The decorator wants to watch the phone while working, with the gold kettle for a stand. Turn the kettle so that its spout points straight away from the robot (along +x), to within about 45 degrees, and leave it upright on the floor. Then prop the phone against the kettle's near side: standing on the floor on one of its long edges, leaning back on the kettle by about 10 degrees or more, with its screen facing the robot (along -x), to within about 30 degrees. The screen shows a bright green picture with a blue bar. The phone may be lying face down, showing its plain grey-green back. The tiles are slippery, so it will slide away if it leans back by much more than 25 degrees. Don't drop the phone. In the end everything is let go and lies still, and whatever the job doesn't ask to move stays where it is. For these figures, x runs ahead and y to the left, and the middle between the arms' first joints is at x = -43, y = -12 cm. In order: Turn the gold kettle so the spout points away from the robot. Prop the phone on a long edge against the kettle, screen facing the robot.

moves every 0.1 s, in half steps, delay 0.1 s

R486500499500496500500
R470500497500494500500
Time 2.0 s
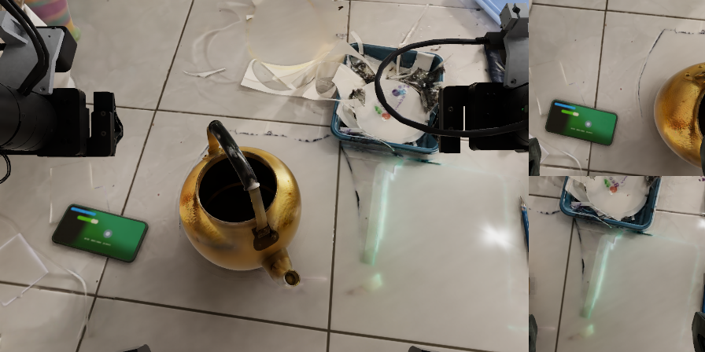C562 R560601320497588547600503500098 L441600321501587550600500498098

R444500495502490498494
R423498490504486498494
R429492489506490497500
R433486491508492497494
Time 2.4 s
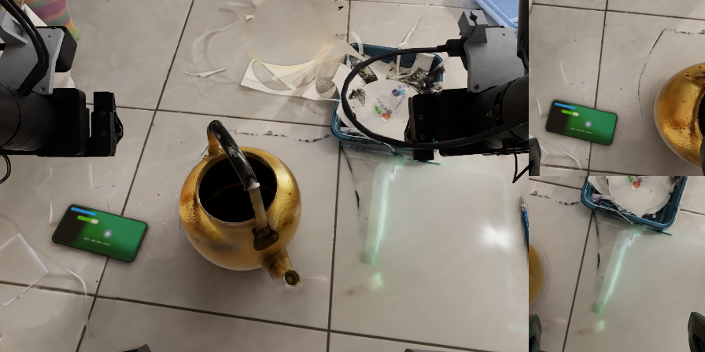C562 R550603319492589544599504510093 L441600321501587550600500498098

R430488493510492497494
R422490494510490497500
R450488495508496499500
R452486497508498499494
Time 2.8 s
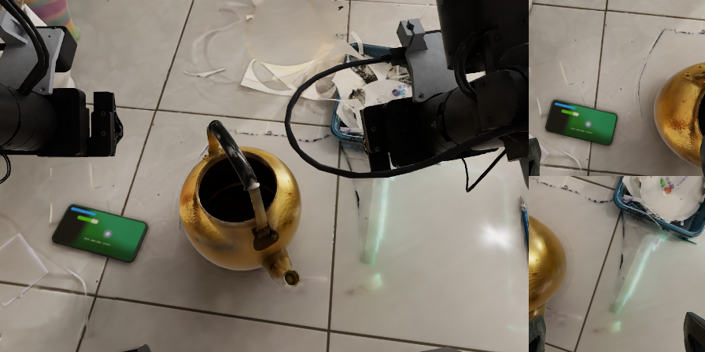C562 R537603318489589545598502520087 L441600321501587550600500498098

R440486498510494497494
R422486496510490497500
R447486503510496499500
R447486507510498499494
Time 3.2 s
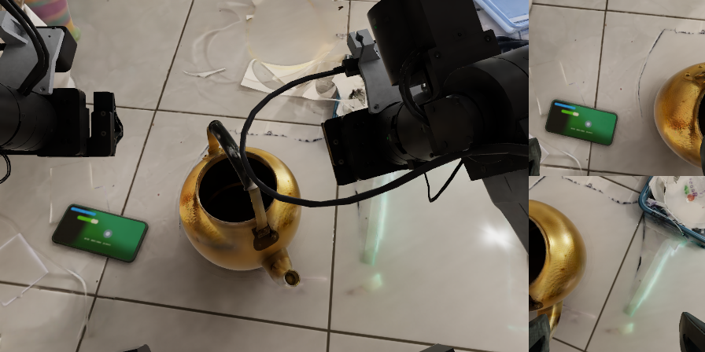C562 R526603315487589544596500528082 L441600321501587550600500498098

R437482508512494499494
R417482506512490501500
R443478511512496503500
R443476509512496503494
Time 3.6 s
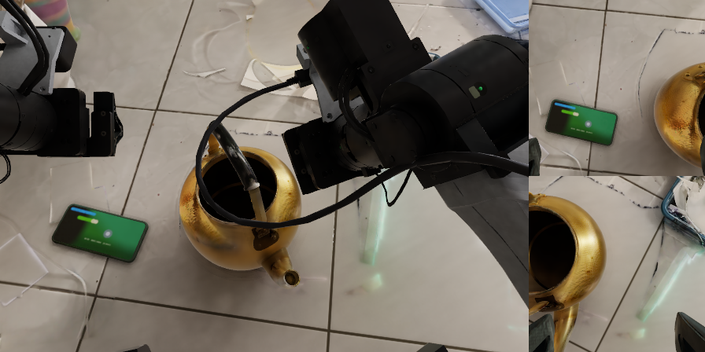C562 R515604314485589544593498536076 L441600321501587550600500498098

R433472508514494503494
R417474504514488501500
R441478508512494503500
R447476509512496503495
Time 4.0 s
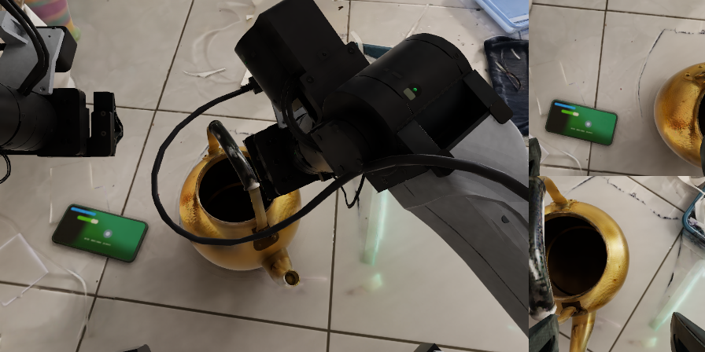C562 R505604314483588544590496543071 L441600321501587550600500498098

R451472507512496505495
R447474505512494505500
R453478508510496503500
R459478508512498505500
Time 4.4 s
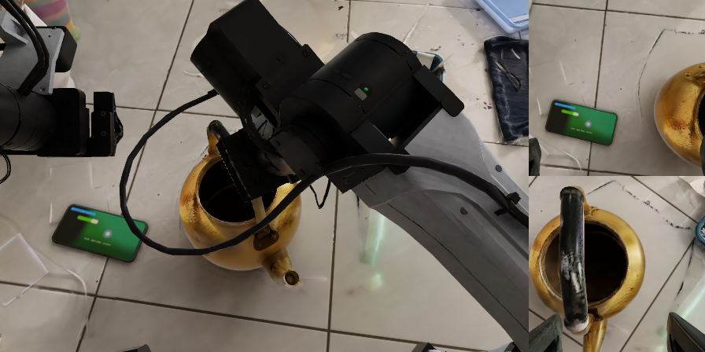C562 R498604313482588544588495546066 L441600321501587550600500498098

R467478507510498505500
R473476507510500505500
R473476507510500505500
R473478505510498505500
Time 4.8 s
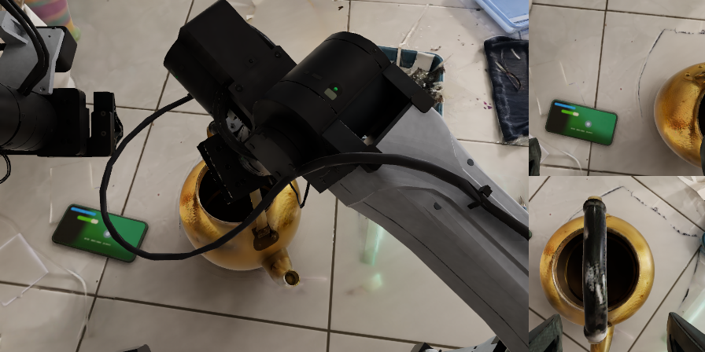C562 R493603313481587544587494549066 L441600321501587550600500498098

R475480506510498505500
R475478506510498505500
R479478508510500505500
R483478508508500505500
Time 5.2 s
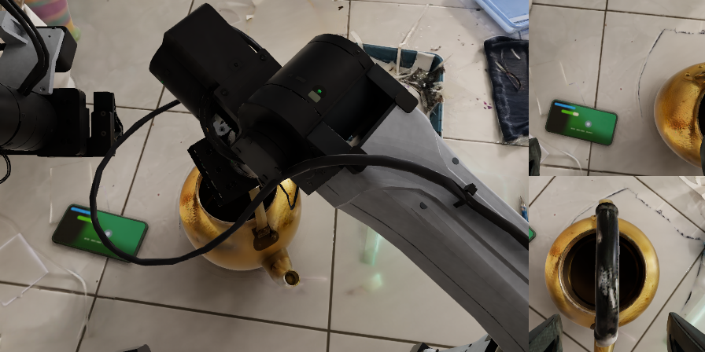C562 R491604313480587544586494551066 L441600321501587550600500498098

R487478509508502505500
R489478507508502505500
R491480505508502505500
R491480505508502505500
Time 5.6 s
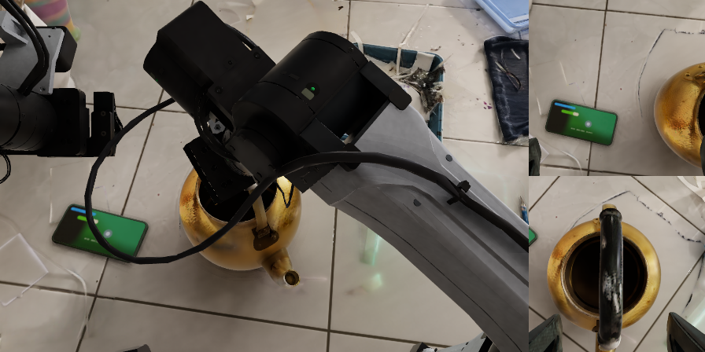C562 R490603313480587545586493551066 L441600321501587550600500498098

R493484505506502505500
R495490506
R496496504
R496498502
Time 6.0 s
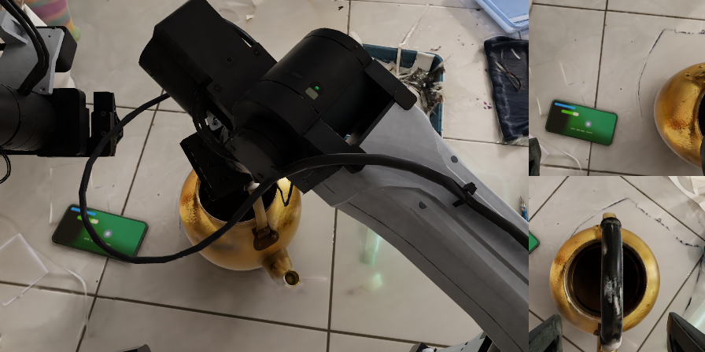C562 R489601314479586547586494550066 L441600321501587550600500498098

hold
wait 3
R498508504498500500495 L498506500498496498500
R495516510496500498495 L494512499496490498500
R492536517490500495494 L488528497492480495500
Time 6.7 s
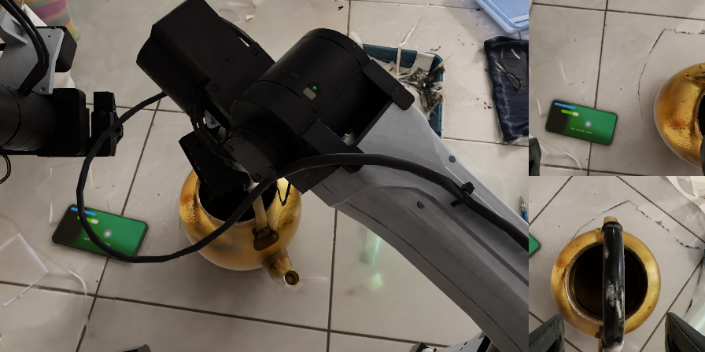C562 R488601314479585548586494550063 L441600321501587549600500499098

R490552525486500495494 L480540496489470493500
R487564529482498494494 L474548496489460491500
R491572529479496492494 L472552497489454489500
R494568520479496492494 L468554495487450489500
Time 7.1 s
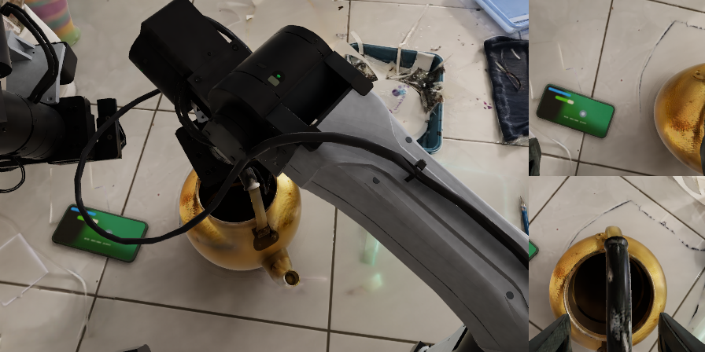C562 R485606319480587545587494549054 L440607321499590543599496511098

R497558512481494492494 L465552493487448489500
R500538502486494495494 L464554495487448489500
R504524498490496497494 L464558497485448489500
R506518497492496497494 L466560497485448489500
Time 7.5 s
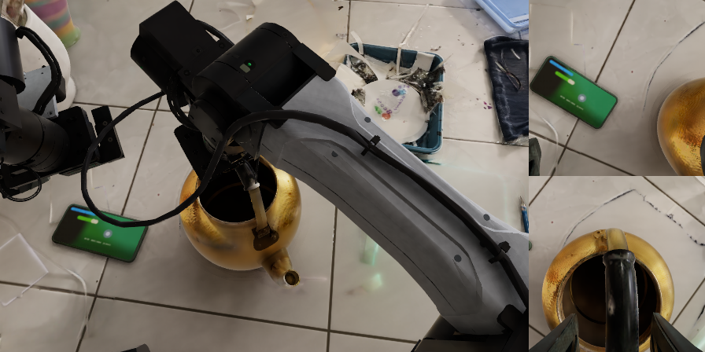C562 R484613322483590540587495550046 L436615320495593536594493532098

R506516497492496497494 L464560497485446489500
R506516497492496497494 L464558495485446489500
R506516497492496497494 L464558495485446489500
R506516497495488493494 L466558495485448489500
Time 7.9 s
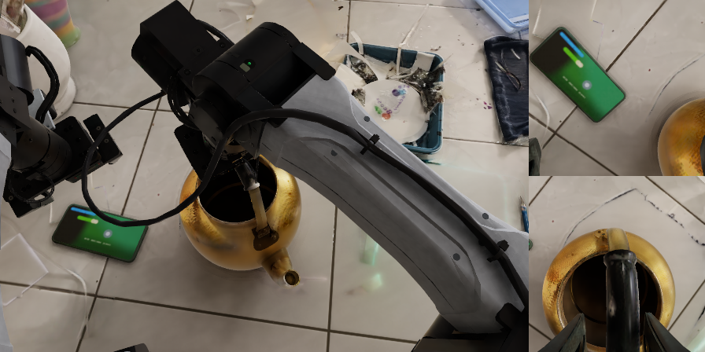C562 R484613322482591539586495550036 L431626319493597524581492558098

R505514494499480490494 L469560493485448490500
R505512494504460480494 L469560493485448490500
R504510496509442473494 L467560493485448490500
R502506496511432469494 L467556493485448490500
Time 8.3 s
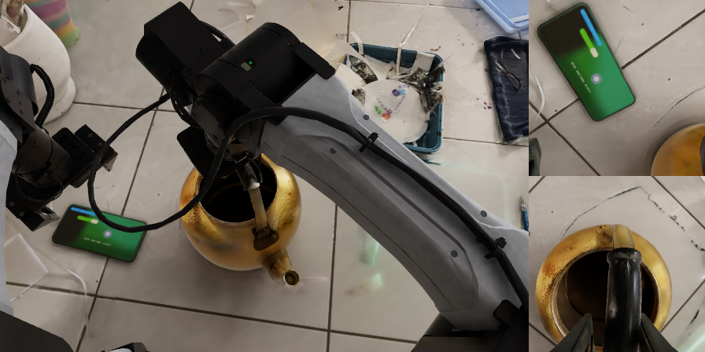C562 R484614322483591537579491560027 L427635318494599513564493577098

R502506496511430469494 L471550493487454491500
R502504496509440473494 L476542496489462493500
R502506496508444475494 L480534496492468495500
R502504496508450479494 L484530496492472495500
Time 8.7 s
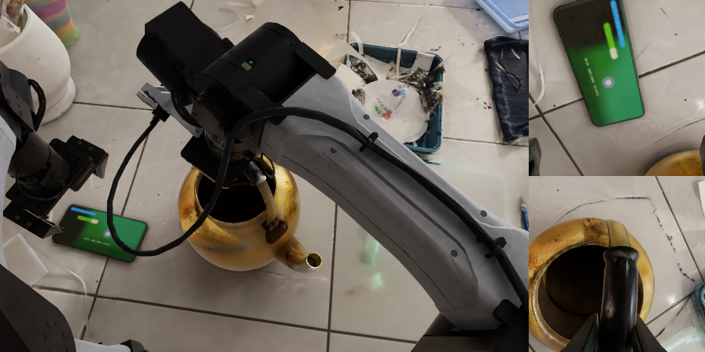C562 R484614322483592536556478580019 L423643317497600505546497589098

R502504496506456480494 L486526495494476495500
R504504496506462482494 L486524497494480495500
R504504496506466482495 L488522497494482497500
R506504499508454477495 L490524497494482495500
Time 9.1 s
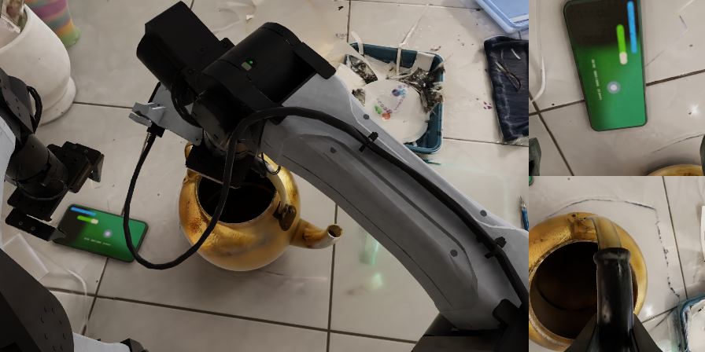C562 R484614321482592536537473589017 L421646317498600501536499593098

R508504499513440471507 L488524497494482495500
R510504499511446471500 L490520497496486498500
R510504499513438467500 L494514499498490498500
R510504499515430465500 L496508500498494498500
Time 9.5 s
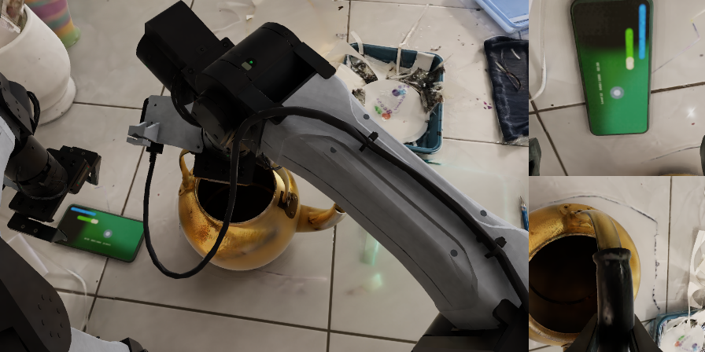C562 R483614322481592535512466593017 L420648317500600499530501595098

R510504499516420461500 L496508500
R510506497516416459500 L496508500
R508506497516414457500 L496506500
R508506497516412457500 L498504500
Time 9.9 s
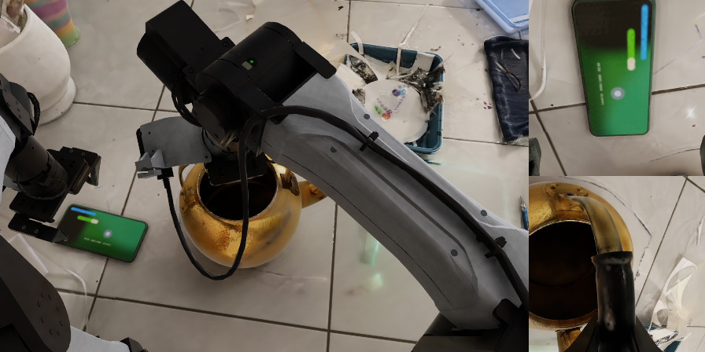C562 R484614322482592536478461589017 L420649317500600499529501596098

R509506495516410457500
R509506495516410457500
R509506495516412457500
R511506495516412457500
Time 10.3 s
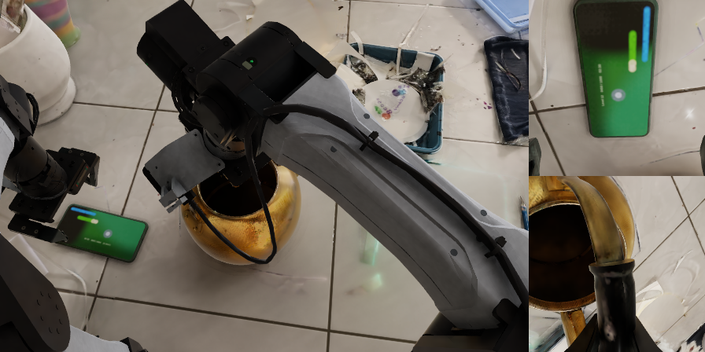C562 R483614322482592536434462564017 L419649316500600498528502596098

R511506495514428463500
R513506495511442467500
R512506497508462477500
R514506497506476482500
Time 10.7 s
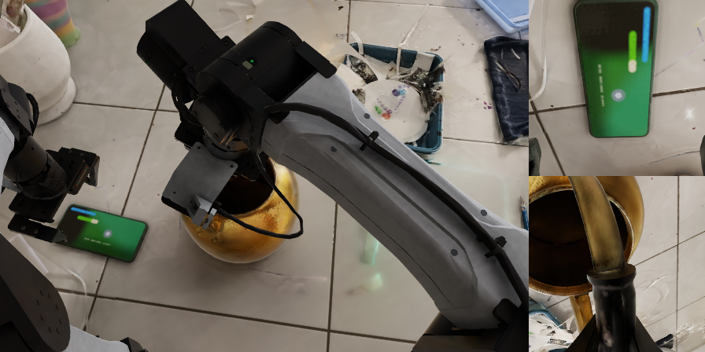C562 R483614322482591536413468537017 L419649316500600498528502596098

R514506497503486486500
R514506497501492488500
R514506497501494490500
R512506497501496490500
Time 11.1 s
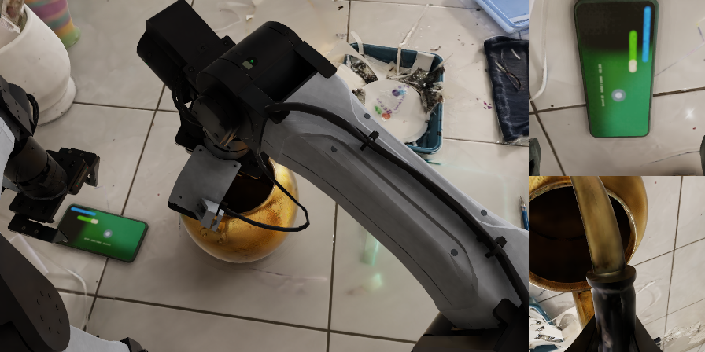C562 R483614322482591536409470530017 L419649316500600498528502596098

R512506497501498492500
R510504499501500492500
R510504499501500494500
R508504499
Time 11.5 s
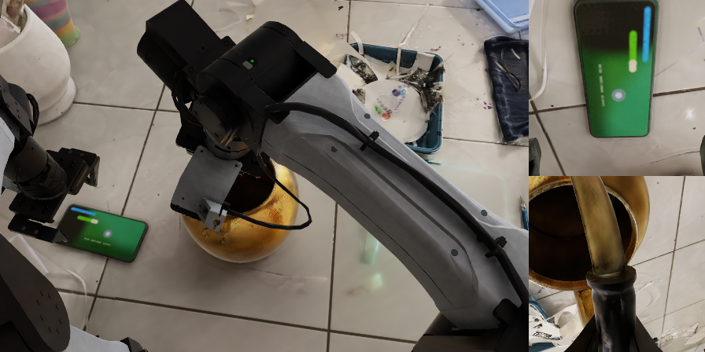C562 R483614322483591537408472528017 L419649316500600498528502596098

R506504501
R506504501
R504504500
R502504498
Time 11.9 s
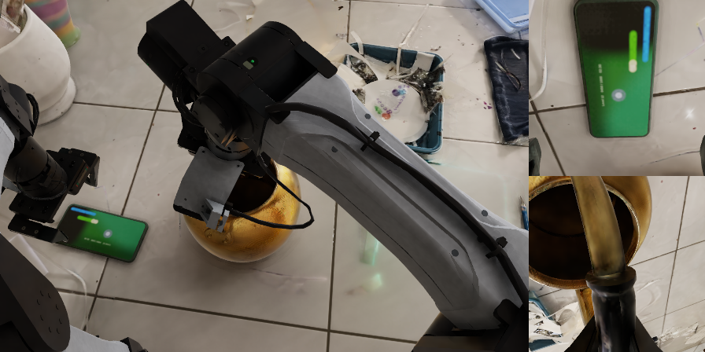C562 R484614322484592537408473528017 L419649316500600498528502596098

R502504498
R502504500
R502504500
R500504498
R500504498
R500504498
R500504498
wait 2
R500504500498502500522 L500512500
R500504500498502500522 L500526500
